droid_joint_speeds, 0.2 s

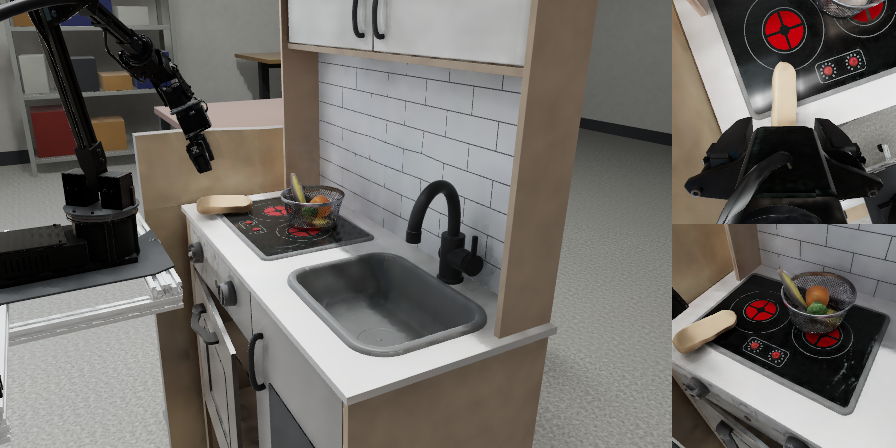R joints 47 -17 45 -24 55 81, 190 124 103, 32 -14 -94, -36 -93 2, 55. Camera -92 -830 341, 47 81 -35, 87 -50 0

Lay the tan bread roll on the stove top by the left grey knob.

done
